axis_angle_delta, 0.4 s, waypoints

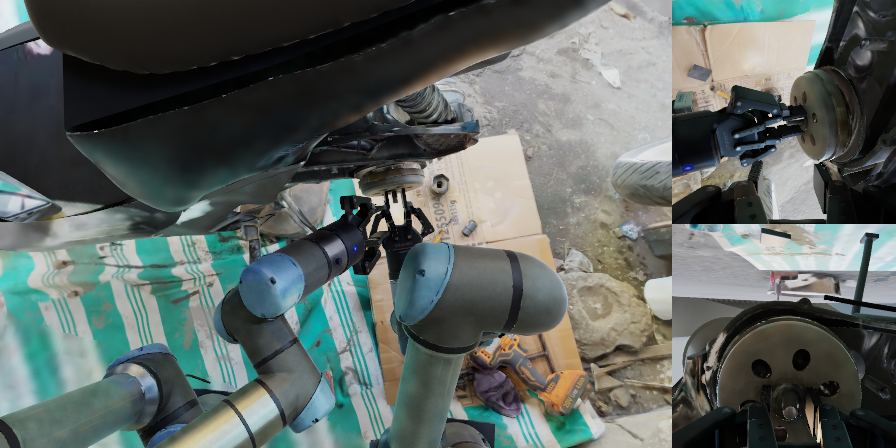R 530 -70 319, 96 25 8, -26 97 0, 31. L 448 -35 427, 50 -49 -71, 87 29 41, 44. Camera 270 24 1219, 20 2 -98, 11 -99 0

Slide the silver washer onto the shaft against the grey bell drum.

right position: 0.1 0.0 0.0; rotation: -0.53 -0.62 -0.58 0.1; gripper: 4.6
left position: 0.0 0.0 0.0; rotation: -0.65 0.41 0.64 0.1; gripper: 4.4
